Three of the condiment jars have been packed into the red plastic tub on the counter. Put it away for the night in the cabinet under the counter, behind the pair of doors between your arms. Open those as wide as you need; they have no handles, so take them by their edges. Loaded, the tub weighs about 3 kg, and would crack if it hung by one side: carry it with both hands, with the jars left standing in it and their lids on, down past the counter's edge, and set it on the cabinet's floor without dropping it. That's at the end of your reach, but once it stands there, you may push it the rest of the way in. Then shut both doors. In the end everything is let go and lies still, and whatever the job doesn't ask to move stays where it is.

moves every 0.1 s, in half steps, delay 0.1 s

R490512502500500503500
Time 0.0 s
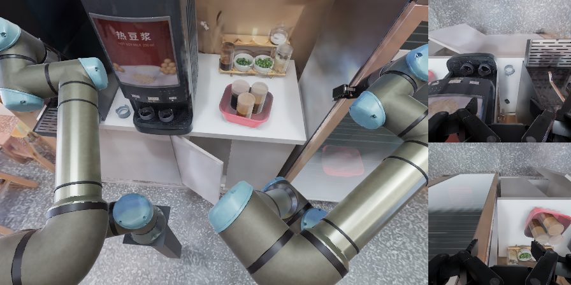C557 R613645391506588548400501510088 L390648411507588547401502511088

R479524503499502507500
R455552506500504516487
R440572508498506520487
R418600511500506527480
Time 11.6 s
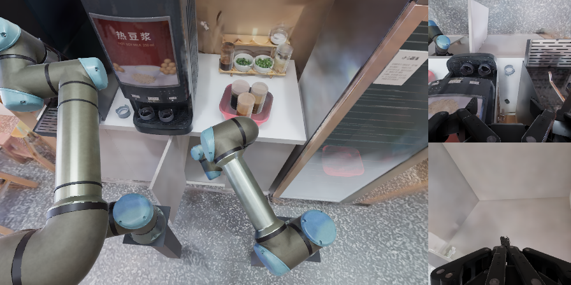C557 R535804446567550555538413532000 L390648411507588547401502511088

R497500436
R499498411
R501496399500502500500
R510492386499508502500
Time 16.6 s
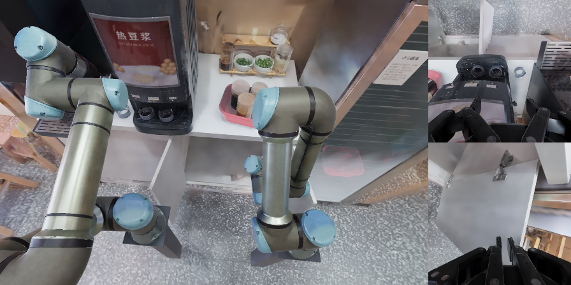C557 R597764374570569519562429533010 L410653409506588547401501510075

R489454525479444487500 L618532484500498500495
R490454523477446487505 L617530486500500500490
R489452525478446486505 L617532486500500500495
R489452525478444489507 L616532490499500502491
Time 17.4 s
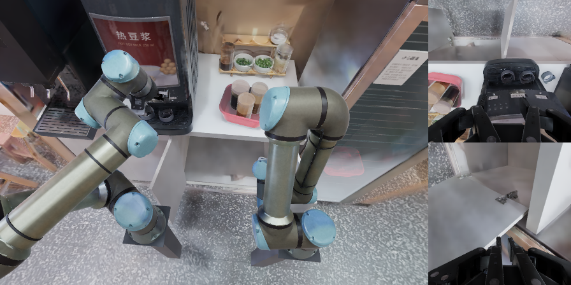C557 R594747383558568545509440579014 L452665405505588546401500511055

R489452525479444487505 L614542507500508500495
R489454522478444486506 L614544507499508502491
R487452523479446487500 L617544507499508502495
R489452525478446489500 L615544508497510500491
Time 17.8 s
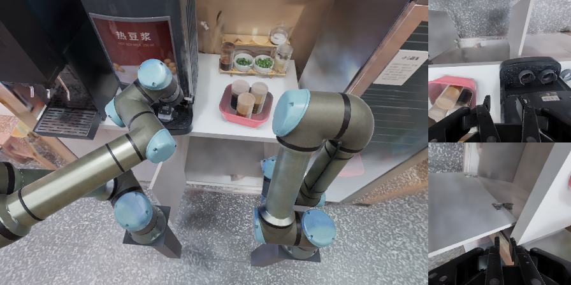C557 R592739387546571554476452584020 L472672406508589546401500516046

R489452525478446489500 L615542508498508499495
R490452523478444486506 L607544514500508500493
R489450525479444487506 L603544522500508500500
R489450525479444487507 L581546545499506502500
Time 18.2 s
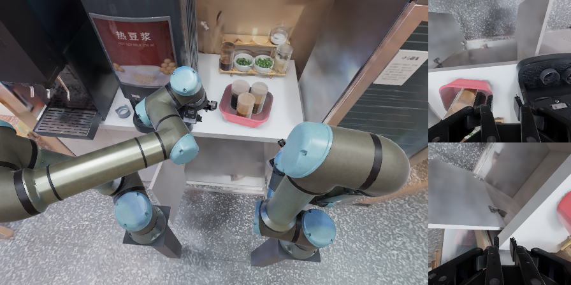C557 R590731391533576557445467576023 L492680408510589545402500521037

R489448525479444487500 L569546561
R490450523479444487500 L544548587
R490450523479446487500 L533548599
R490452523479446487505 L522550608
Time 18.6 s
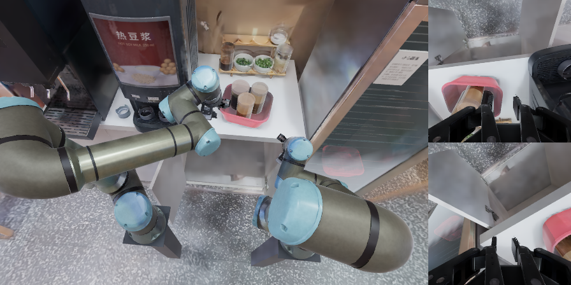C557 R588722395519582555419481556028 L504688420510589544403500523036

R489452522479444487505 L522550608
R489452528479446487507 L523552611
R489452530481450488500 L523550611
R486460549485464490500 L522550608
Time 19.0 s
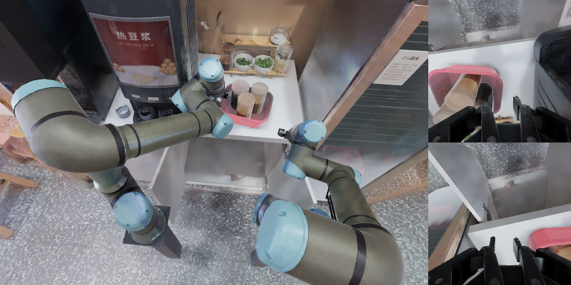C557 R586714399508587548404494527034 L508697439510589544403500523036

R483468562488472492500 L521548604
R477480589494490495500 L517540587
R478484603498500499500 L513532570
R475490616503510500500 L508520542
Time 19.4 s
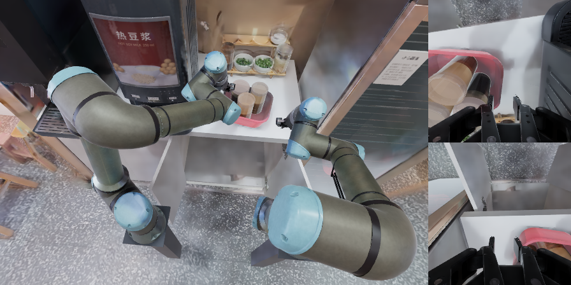C557 R583709411506590543401500513035 L512705457510589544403500523036

R475490619503510500500 L504512525
R473490618503510500500 L501504508
R475490616503510500500 L500502506
R479492599503510500500
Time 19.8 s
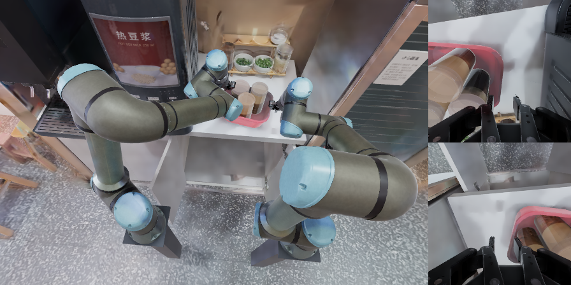C557 R579708432508590544402500519035 L512707461510589544403500523036

R483494583503508500500
R489494552
R492496533
R495496512
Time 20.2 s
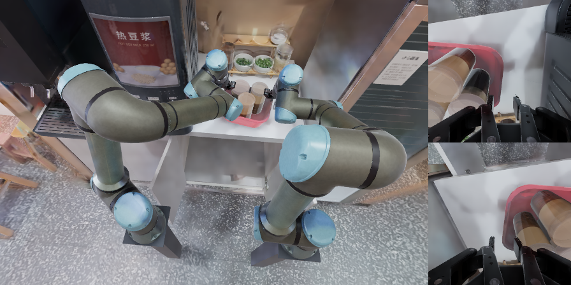C557 R576707446510589544403500523035 L513707461510589544403500523036

R496498507
hold
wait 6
R500512503500504500500 L502512504500504500500
R499522504 L504524511
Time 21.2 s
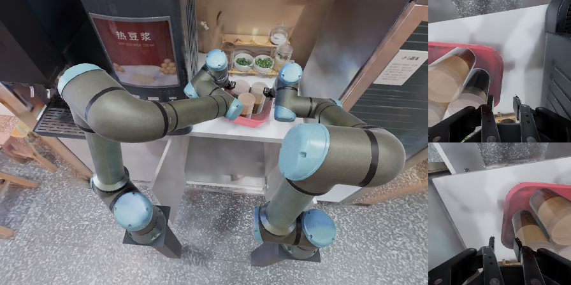C557 R576707447510589545403500524035 L513707461511589544403500523036

R498546509500508500500 L506548524500508500500
R495562512500508500500 L508562531500510500500
R498574517498508499500 L508570534500508500500
R503570521 L509566529
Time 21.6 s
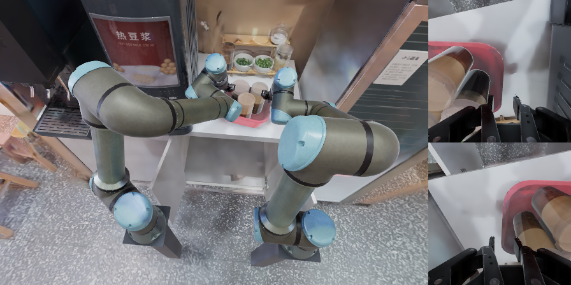C557 R575715449512589544404500528035 L514716465513589543404500528036

R507566522 L509564526
R507562525 L509562526
R509560524 L507562525
R507560525 L507560525
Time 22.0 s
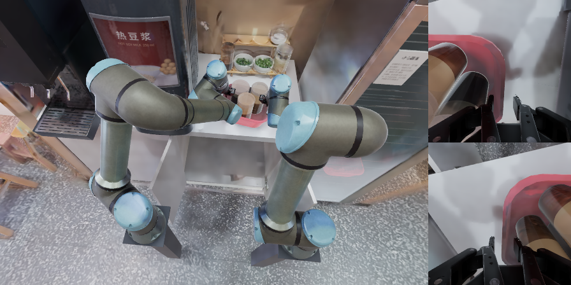C557 R576726453513589544404500529035 L515727470513589543404500529036

R507548519 L505548518
R505538515 L505536515
R501518508502502501477 L505516507500502500477
R498508506500502503477 L506508502500502500477
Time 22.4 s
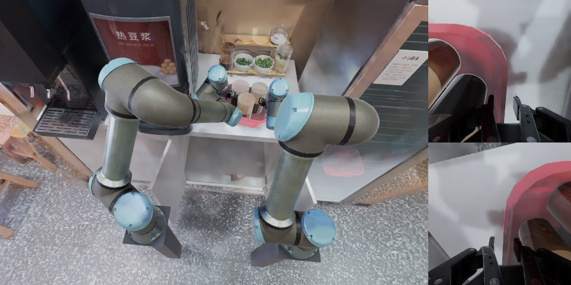C557 R577735456513589544404500529034 L516735474513589543404500529035

R496500502499502502467 L505500497500502500466
R494500500500500500483 L504500498500500500482
R498500499500500497486 L501500498502500501486
R499500502500500500486 L501500498500500500486
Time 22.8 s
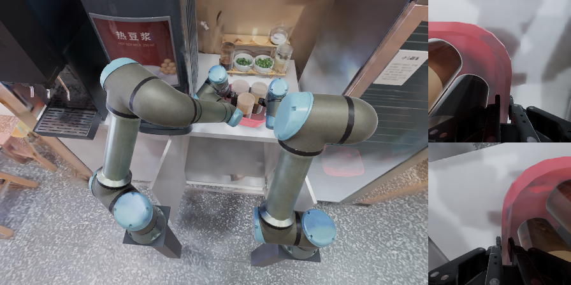C557 R576735457513589543405500530014 L517736474514589543404501530015

R500500500500500500486 L501500498500500500486
hold
hold
hold
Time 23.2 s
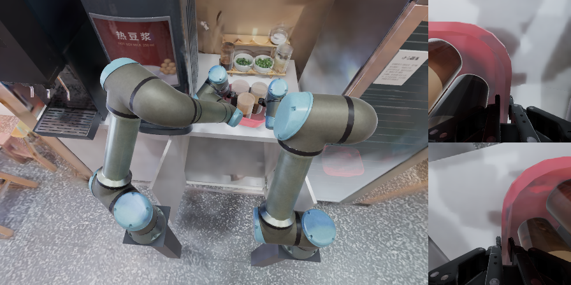C557 R576735457513589544405500530014 L517736474514589543404500530015

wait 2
R498494499 L500494497
R500488497 L500488497
R498472487 L499472486
R499458480 L499458480
R498452472 L498452472
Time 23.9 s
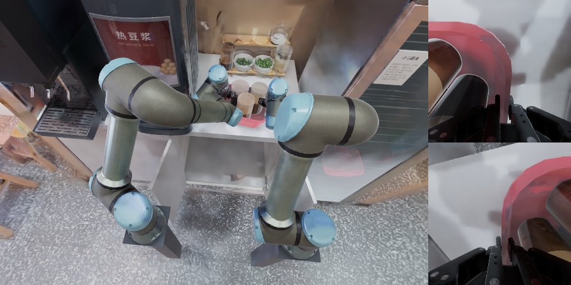C557 R576733455513589543405500530014 L517734472514590542404500530015

R498458472 L500456470
R500470479 L500468479
R499480489 L501478487
R500490497 L503488497
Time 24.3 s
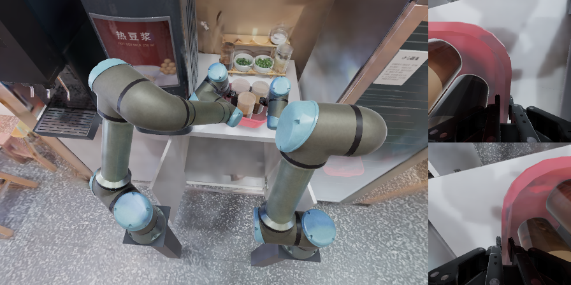C557 R576727451513589543405500530014 L517728468513589543404500530015

R500492500 L501492498
R502494501 L502492501
R502494501 L502492501
R502494501 L502492501
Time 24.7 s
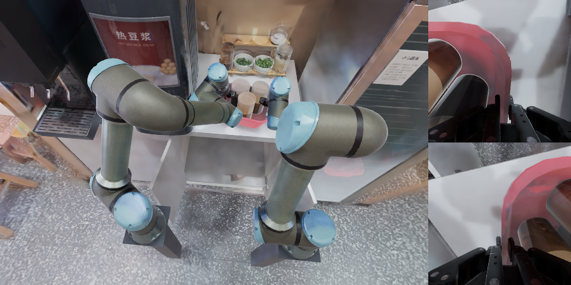C557 R576727450513589543405500530014 L517728467514589543404500530015

R502496501 L502494501
L502496501
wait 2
R497500492 L497498492
R495500485500498500490 L495498482502498501490
R488500468500496500490 L488498460500496500490
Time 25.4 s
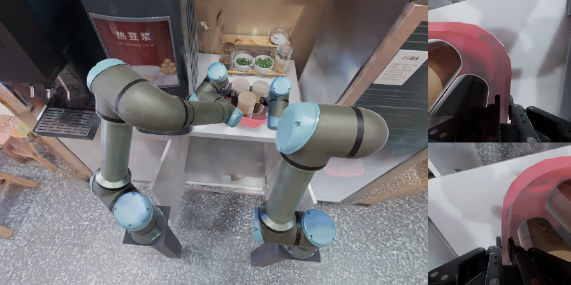C557 R576726450513589544405500530014 L516727467514589543404500530015

R483498459500492500490 L483498447500494500490
R475498438500492500490 L474498424500492500490
R470498428500490500490 L470498410500490500490
R463498412499488502490 L463498390500488500490
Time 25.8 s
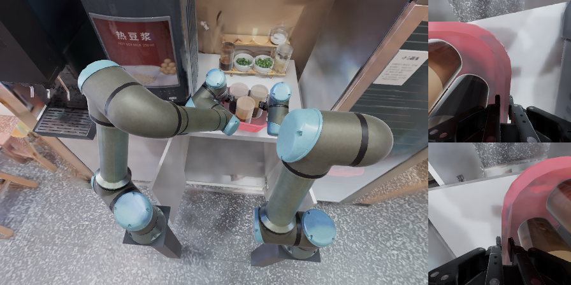C557 R573726442512589544403500526014 L513726456512589544403500526015

R462498407499486502490 L461498381500488500490
R460498401500486500490 L459496374500488500490
R460498401500488500490 L459498374500488500490
R460500401500488500490 L461502375500488500490
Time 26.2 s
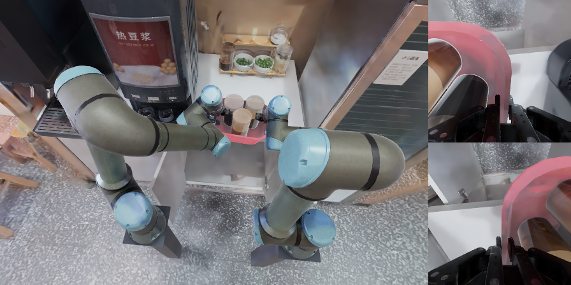C557 R566725425508589545402500519014 L506726435508589545402500518014

R461504402499488502490 L460506376500488500490
R463520406500488500490 L463520385500490500490
R466530409500490500490 L468530392500492500490
R472554420500492500490 L474554405500494500490
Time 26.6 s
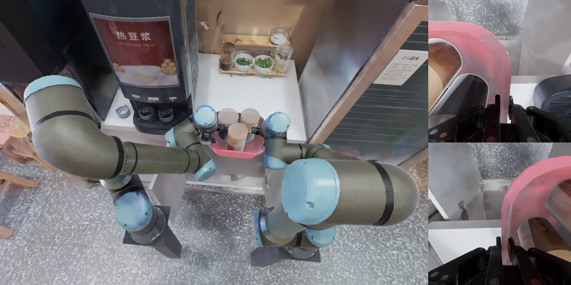C557 R560727408505589545401500512014 L499727413506589545401500511014

R477566429 L479566418
R484592446 L488592438499496502490
R489606453 L491606452
R494624468 L498624469
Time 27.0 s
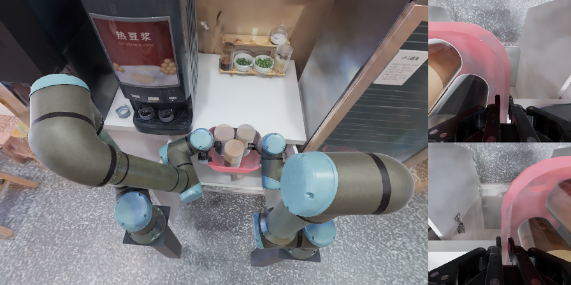C557 R557739396504589546400500509014 L495740400504589545400500509014

R494630476 L499628477
R498638487 L502636489
R498640493 L504638495
R502640501 L507640504
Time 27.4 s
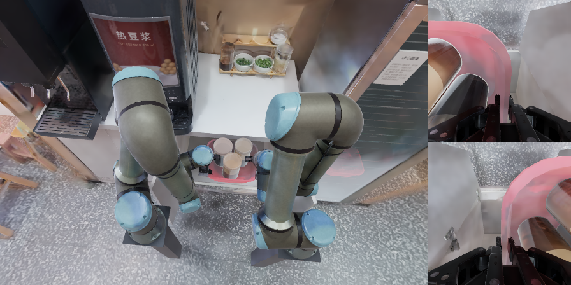C557 R557762392504589546400500510014 L495763396504589545400500508014

R502638510 L508636512
R506632524 L512630526
R508630534 L514628536
R512622550 L517620553
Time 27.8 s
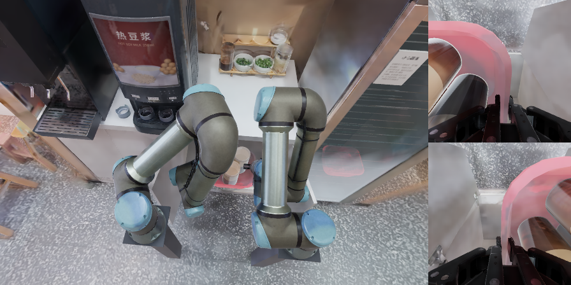C557 R559786395505589546400500510014 L497787399503589545400500508014

R514618560 L520616563
R513610576 L519608578
R514608581 L519606584
R511606582 L517604584
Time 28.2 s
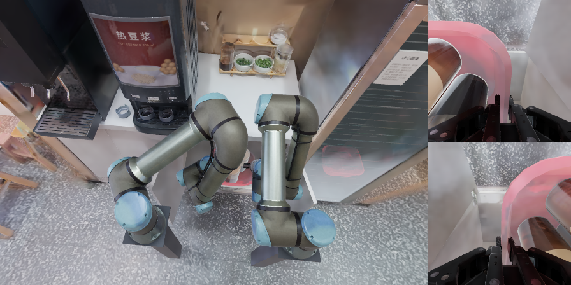C557 R562806408505589546400500510014 L500807411503589545400500508014

R507610573 L515608577
R502616561 L508614563
R500620551 L506618553
R495626533 L502624534
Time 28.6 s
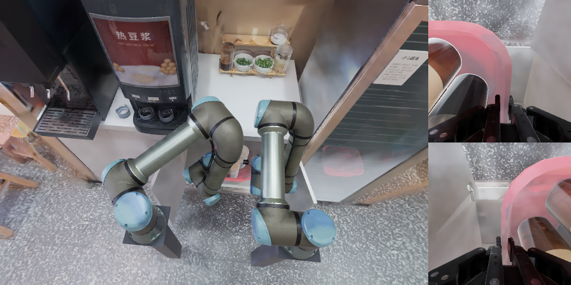C557 R565825422505589546400500510014 L503826425503589545400500508014

R493632523 L499630526
R489638506 L495638509
R487642499 L495640503
R488644492 L493642496
